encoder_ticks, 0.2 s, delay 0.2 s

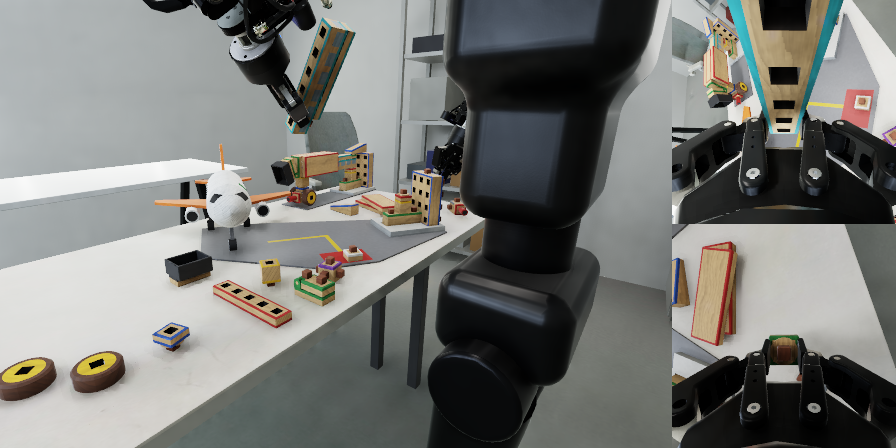R joints 73 -61 -42 61 -43 26 24, 353 -470 90, 37 22 -90, -30 -89 -34, 31. L joints -114 49 46 -100 125 23 -18, 365 103 286, 24 -75 -62, -80 21 -56, 32. Camera -131 587 296, 62 -73 -29, -77 -64 0
2883,1348,1565,2748,1554,2346,2324,31,751,2602,2567,916,3466,2311,1846,32

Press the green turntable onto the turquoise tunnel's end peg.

2889,1331,1600,2807,1624,2343,2349,0,757,2607,2561,915,3468,2309,1843,0
